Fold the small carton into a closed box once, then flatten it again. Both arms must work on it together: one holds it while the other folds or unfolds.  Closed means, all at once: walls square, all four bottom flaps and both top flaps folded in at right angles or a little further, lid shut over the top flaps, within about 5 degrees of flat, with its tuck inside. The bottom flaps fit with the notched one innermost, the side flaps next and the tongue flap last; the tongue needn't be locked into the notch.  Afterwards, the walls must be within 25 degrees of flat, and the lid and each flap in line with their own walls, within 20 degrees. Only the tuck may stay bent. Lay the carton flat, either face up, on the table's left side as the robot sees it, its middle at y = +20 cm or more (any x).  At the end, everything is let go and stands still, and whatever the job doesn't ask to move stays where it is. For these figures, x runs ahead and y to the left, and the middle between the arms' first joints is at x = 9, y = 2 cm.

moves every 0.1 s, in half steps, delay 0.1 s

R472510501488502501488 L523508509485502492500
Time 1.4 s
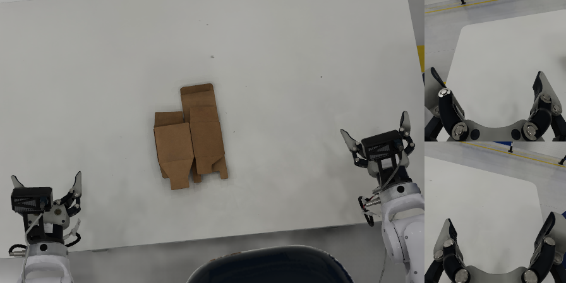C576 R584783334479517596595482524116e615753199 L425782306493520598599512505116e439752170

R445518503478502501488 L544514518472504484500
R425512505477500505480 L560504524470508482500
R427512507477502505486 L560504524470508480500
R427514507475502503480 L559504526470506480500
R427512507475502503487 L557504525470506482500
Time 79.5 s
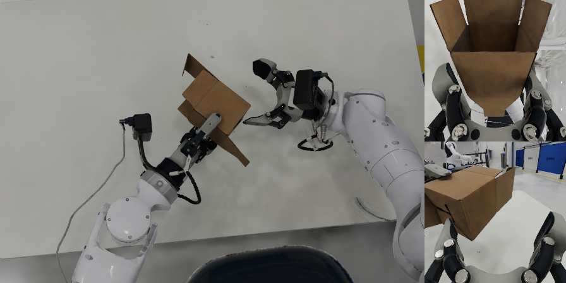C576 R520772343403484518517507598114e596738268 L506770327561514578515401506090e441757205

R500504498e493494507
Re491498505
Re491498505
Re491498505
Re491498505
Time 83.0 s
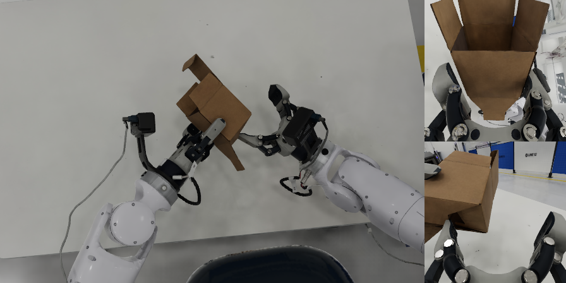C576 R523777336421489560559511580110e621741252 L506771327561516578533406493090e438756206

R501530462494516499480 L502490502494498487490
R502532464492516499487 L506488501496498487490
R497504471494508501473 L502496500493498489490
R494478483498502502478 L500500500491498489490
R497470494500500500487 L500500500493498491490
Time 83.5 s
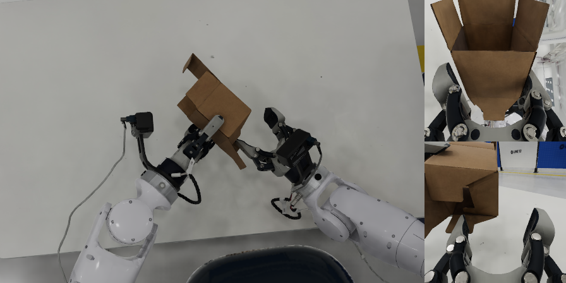C576 R523779329428492569567513573072e623742247 L507769327561514578523403500090e439756205

R497484496 L498502500495498495490
R497486496498500502479 L498502500497498496490
R497486496500500502479 L500500500497498494490
R497484496500500500487 L500500500497500494490
R499486496 L498502500495500495490
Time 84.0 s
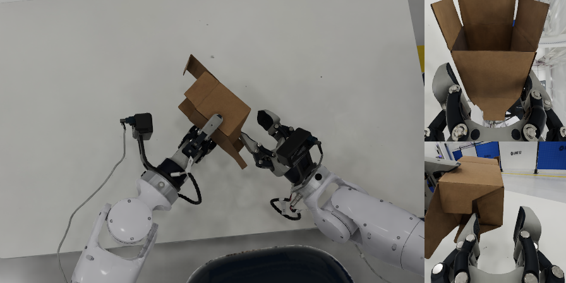C576 R522775329428492569567513573050e625741247 L507769327561514578518402503090e441757205

R497484496 L498502502495498495490
R499486496 L500498502497498496490
R499490496
R496494498
R496498498
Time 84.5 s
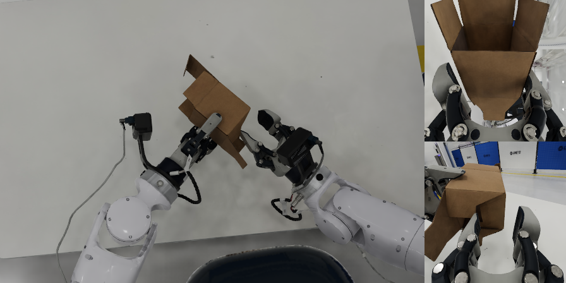C576 R523773328428492569568513572050e626740246 L507769327561514578516401505090e441757205

R496498498
R496498498
R496498498
R496498498
R496498498
R496498498
hold
R498506498
R500514496500502500500
R502520496500504500500
R505526495500504498500
R500516496500496498510 L500500500493498489490
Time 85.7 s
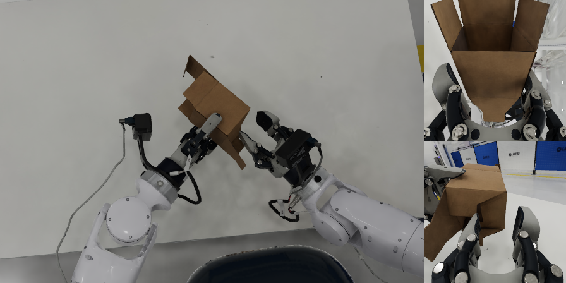C576 R522774328429491570569513572049e626741247 L506770327561514578516401506090e442757204

R498502500500490498510 L500500500486496482490
R499492506502490498507 L498502500486498482490
R503492510504490499512 L498498500488498482490
R501494508502488498511 L498500500486496482490
R501494508502490498507 L498502500486496482490
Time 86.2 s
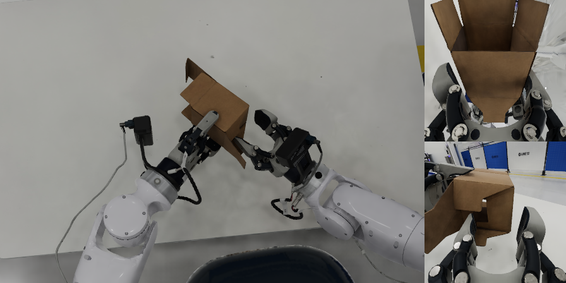C576 R520773327422490561560513579067e625740248 L507770327561514578499402519090e444758204

R503498508 L498498500493498491490
R507504507
R506506503
R506504503
R506504503
R506504503
R504504502
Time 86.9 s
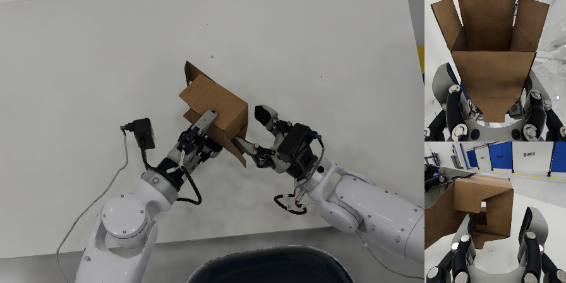C576 R520772328420490559558512580069e626739249 L507769327561514578495403522090e446758203

R504504502
hold
hold
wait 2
R493498505502494500500
R485496510502488500500
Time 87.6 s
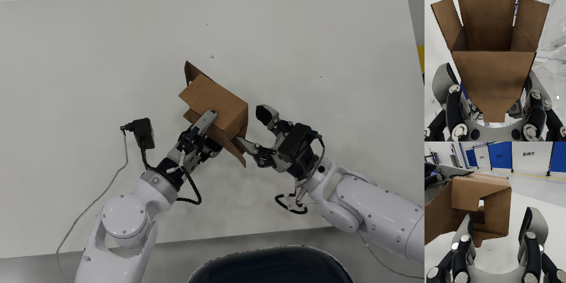C576 R520773328419490558557512581069e625739250 L507769327561514578495402522090e445758203

R482492516504486500500
R482492514504486500500
R488490513502494500500
R495488509 L506500499
R502488502 L506498497
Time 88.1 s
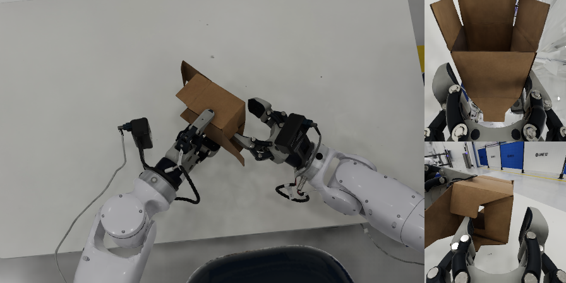C576 R517771330415490551550510586069e623738253 L505770328560514579495402522090e445758203

R506486497 L508498497
R511486495 L506498499
R511488493
R513488494
R515486494 L500500502503500504490
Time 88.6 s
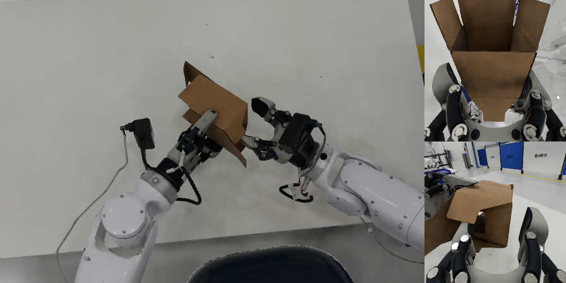C576 R519768329414489551550510586069e626736252 L507770327561514578495402522090e445758203

R517490494 L500500502510502513490
R515494492 L498502502517504522490
R513494492 L496502501521504527490
R511490493 L498502500519504527490
R508494501 L498500500510502515490
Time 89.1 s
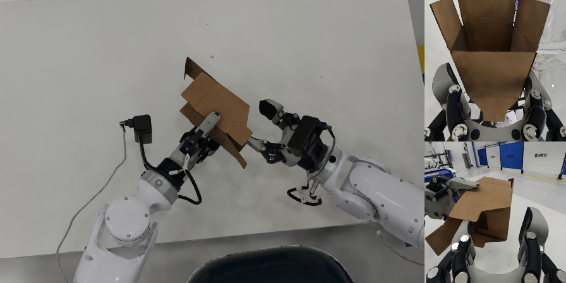C576 R523766328414489551550510586069e629735251 L507770327561514578513401508090e443757204

R503500504 L498498500503502504490
R500512504498512502490
R496518500496520501490
R491522489494518501493
R495514491496510501500
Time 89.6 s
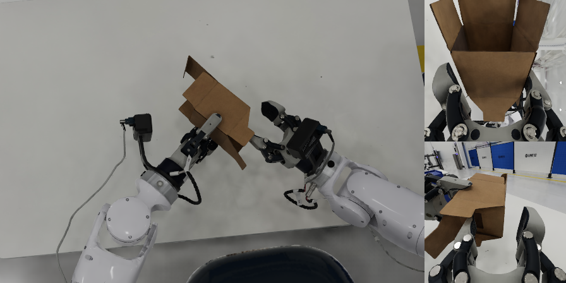C576 R523769328421491560559511580060e629736249 L507769327561514578514401506090e441757204

R495510493498508502489
R496510498498512502489
R495514493496512501493
R495514493496512501500
R495514495498512502500
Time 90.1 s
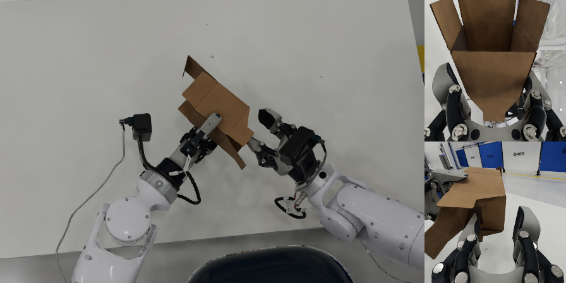C576 R523772328427492568567512573050e627739247 L506769327561514578515401506090e441757205

R495508495498508502500
R498502498
R498500498
R500500500
hold
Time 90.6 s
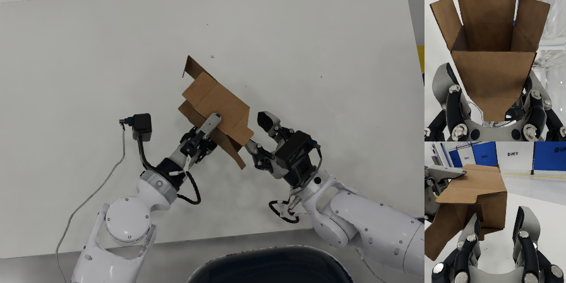C576 R522773328429492570569512571050e626740246 L506769327561514578515401506090e441757205

R499514496502488500510
R499528494504476500510
R502534500502484498506
R502530502502492498500
R496514498
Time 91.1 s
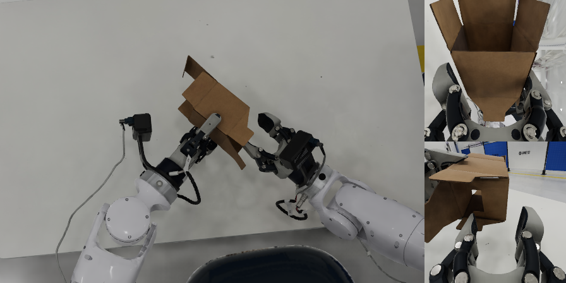C576 R522779326421491561560512579058e625740248 L506770327561514578515401506090e441757205

R500504504
R495484507
R493474511
R494464515
R496464518
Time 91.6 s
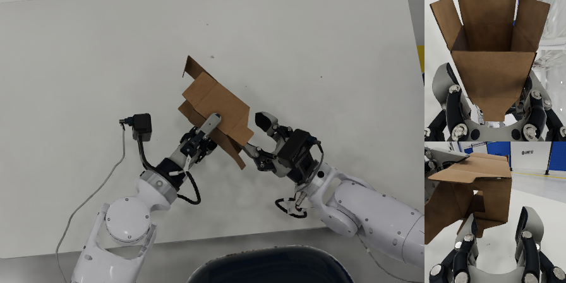C576 R521776328421491561560511579058e624740249 L506770327561514578515401506089e441757205

R490476517
R484488516
R484494514
R491496509
R493496509
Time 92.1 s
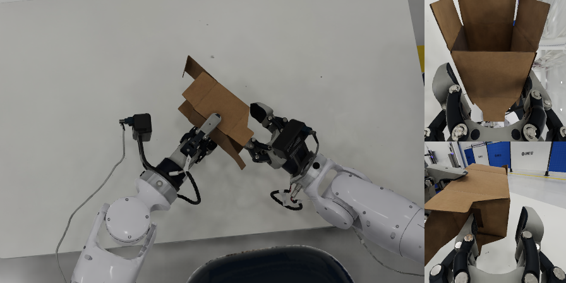C576 R518773331421491561560511580058e623740251 L506770327561514578515401506089e441757205

R491496511
R488496513
R486496512
R491496509
R496496503
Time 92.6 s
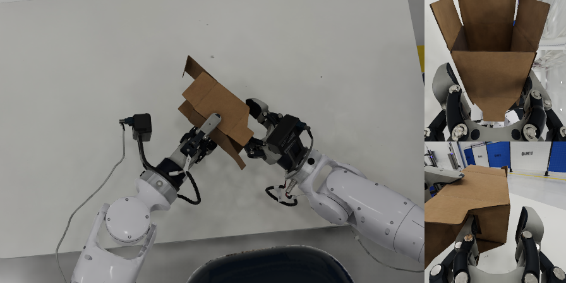C576 R516773333421491561560511579058e621740252 L506770327561514578515401506089e441757205

hold
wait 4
R502492502
R504488502
R504486502
R504488502
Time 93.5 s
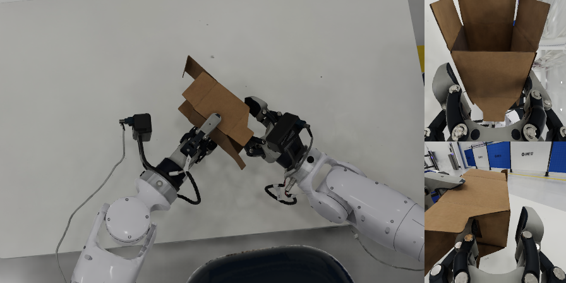C576 R516771333421491561560511579058e622740252 L506769327561514578515401506089e441757205

R504486502
R505484505
R503486504
R503488504 L500504500
R501492504
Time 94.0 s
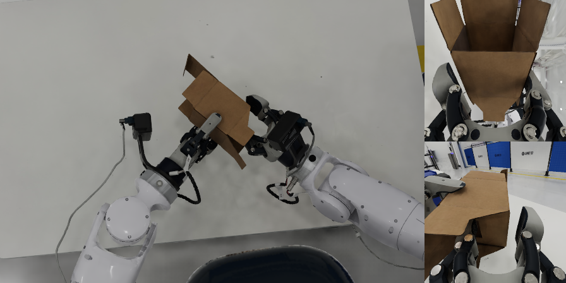C576 R516770333421492560560511580058e623739252 L506769327562514578515401506089e441757205

R501492504
R501494504
R502494502
R502494502
R502496502
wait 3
R502496500
R502494500
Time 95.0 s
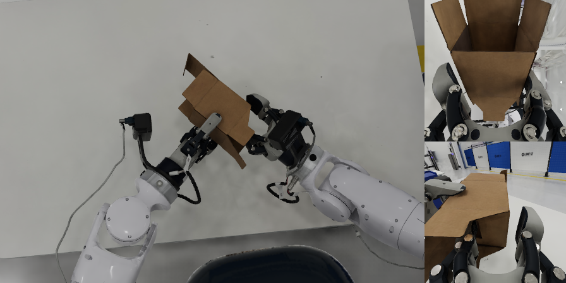C576 R517769333421491561560511580058e623739252 L507769327561514578515401506089e441757205

R500502502
R500510504
R500514502
R499514494498508500491
R501516490496518498491
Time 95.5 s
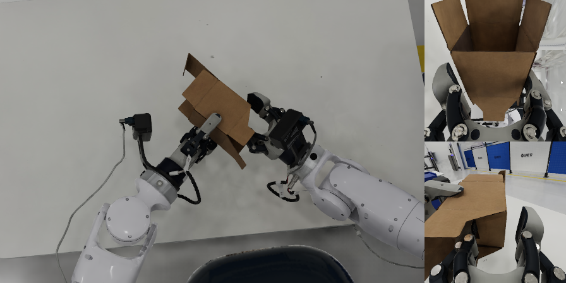C576 R517769334423490563562511578057e622740252 L506770327561514578515401506090e441757205

R502518486494518497493
R501516490496508500500 L500496500
R499514492 L500494500
R499512494 L500494502
R499512494 L500494502
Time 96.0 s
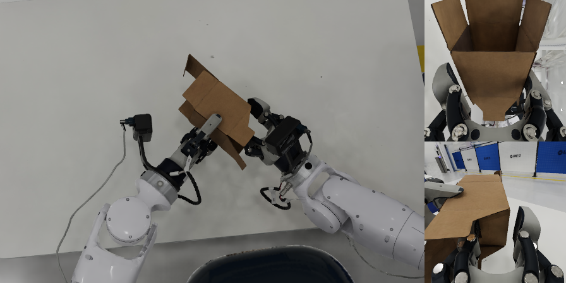C576 R517770333428490569568512573050e622741250 L507770327561515578515401507090e441757205

R499514494 L500494502
R499514494 L500496500
R499510496
R499506496
R498504498
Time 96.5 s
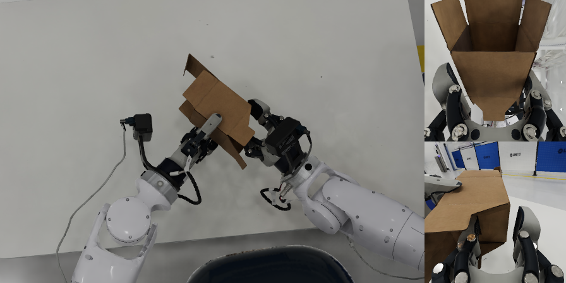C576 R517771333428491569568512573050e622741250 L507770327561514578515401506090e441757205

hold
hold
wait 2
R502500500498512500500
R508502501496522498500
R508502497496524500500
